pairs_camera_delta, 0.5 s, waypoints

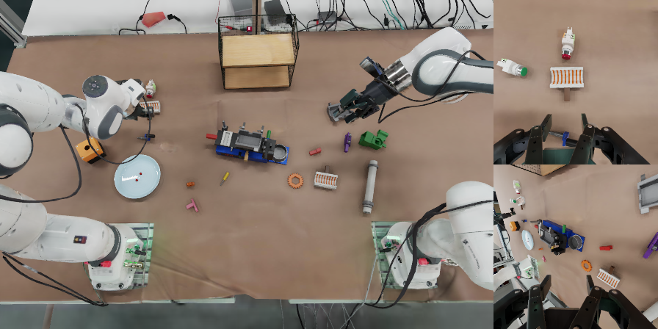R 315 -154 892, -59 46 67, 80 18 57, 60. L -418 -190 1096, -1 8 100, 100 -10 2, 49. Camera 1055, -2 -33 -94

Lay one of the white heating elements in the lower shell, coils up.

R: position x=+2 y=+2 z=+1 rotation rx=+0.0 ry=+0.1 rz=+0.0 grip=-1 | L: position x=-6 y=-13 z=+30 rotation rx=-0.4 ry=+0.0 rz=+0.0 grip=+1
